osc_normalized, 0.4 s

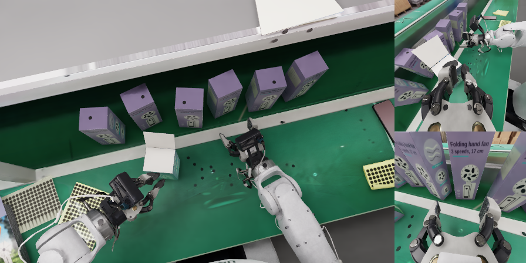R 432 -162 82, 95 27 -18, 28 -96 0, 96. L 307 85 230, 44 -84 -32, -89 -45 -6, 7. Camera 234 3 921, 24 -6 -97, -22 -97 0

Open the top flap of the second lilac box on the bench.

[0.084, -0.029, -0.078, 0.007, 0.002, -0.047, -0.61, 0.024, -0.015, 0.087, 0.035, 0.015, -0.133, 1.00]
